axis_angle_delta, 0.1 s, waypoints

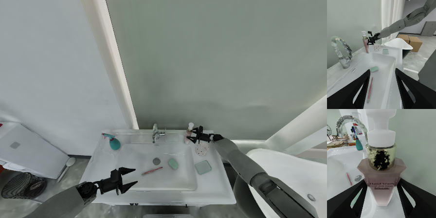R 643 -158 269, 38 90 -21, 92 -39 0, 66. L 318 206 374, 33 -93 -17, -94 -34 1, 59. Base. Camera 159 58 1039, 71 -1 -71, 0 -100 1

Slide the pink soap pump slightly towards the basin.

right position: -0.6 -0.1 -0.1; rotation: 0.83 -0.54 0.17 1.1; gripper: 4.5
left position: 0.0 0.1 0.0; rotation: -0.92 -0.38 0.12 0.8; gripper: 6.0
base: 0.0 0.0 0.0
